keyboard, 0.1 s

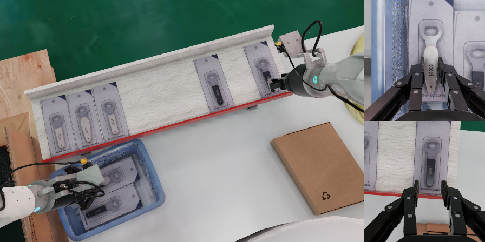R 248 1030 410, -15 92 36, 94 2 34, 34. L -228 1167 161, 36 90 25, 41 9 -91, 20. Camera 1201, 0 96 28, 100 0 0

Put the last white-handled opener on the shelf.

R> a12 f3 w1 i1 e1 L> r14 x20
